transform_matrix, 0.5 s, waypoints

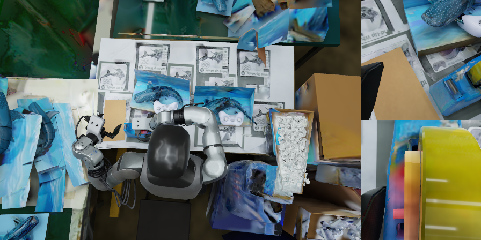R 159 146 74, -5 45 -89, 100 7 -2, 64. L 155 274 197, 74 -33 -58, -38 -92 2, 82. Camera 15 -24 1111, 19 2 -98, 11 -99 0
right matrix: -0.055 0.997 -0.050 0.159 0.890 0.072 0.450 0.146 0.452 -0.020 -0.892 0.074; gripper: 0.064
left matrix: 0.545 -0.385 0.745 0.155 -0.206 -0.923 -0.326 0.274 0.812 0.024 -0.583 0.197; gripper: 0.082

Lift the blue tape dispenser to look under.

right matrix: -0.062 0.996 -0.057 0.156 0.889 0.081 0.450 0.109 0.453 -0.022 -0.891 0.108; gripper: 0.022
left matrix: 0.545 -0.385 0.744 0.155 -0.207 -0.923 -0.325 0.274 0.812 0.023 -0.583 0.197
